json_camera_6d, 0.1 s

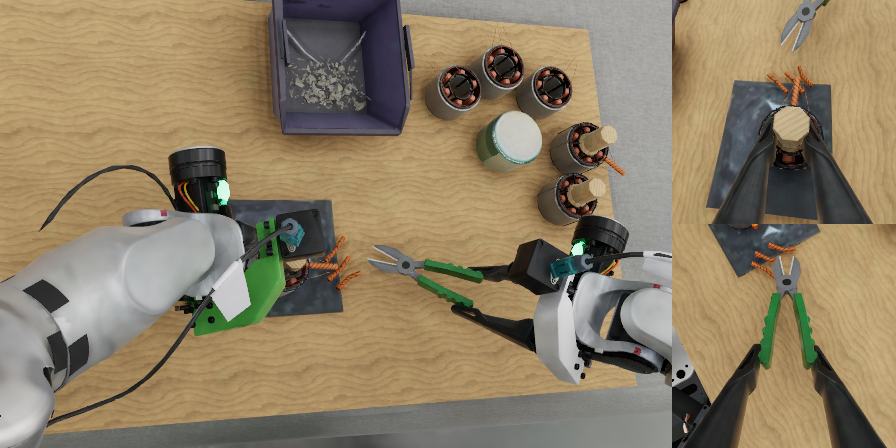R 116 55 705, -79 -13 60, 39 -86 32, 33. L -37 29 671, 56 5 83, 16 97 -16, 18. Camera 712, 32 -20 -93
{"right": {"position": [0.116, 0.055, 0.705], "rotation": [-0.479, -0.485, -0.732, 0.390, -0.864, 0.318], "gripper": 0.033}, "left": {"position": [-0.037, 0.029, 0.671], "rotation": [0.814, -0.220, -0.537, 0.158, 0.974, -0.160], "gripper": 0.018}}

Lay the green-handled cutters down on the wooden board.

{"right": {"position": [0.119, 0.066, 0.717], "rotation": [-0.381, -0.522, -0.763, 0.455, -0.824, 0.336], "gripper": 0.030}, "left": {"position": [-0.041, 0.030, 0.674], "rotation": [0.825, -0.221, -0.521, 0.160, 0.974, -0.159], "gripper": 0.005}}
